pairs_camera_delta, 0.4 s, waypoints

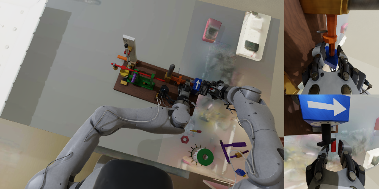R 353 -38 1002, -32 -24 92, 33 -94 -13, 28. L 229 -57 990, 29 -71 65, 16 -63 -76, 32. Camera 1031, 0 -21 -98

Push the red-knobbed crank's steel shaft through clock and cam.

R: position x=+4 y=+1 z=+1 rotation rx=-0.2 ry=+0.7 rz=+0.2 grip=+2 | L: position x=+0 y=+0 z=+0 rotation rx=+0.0 ry=+0.0 rz=+0.0 grip=+1
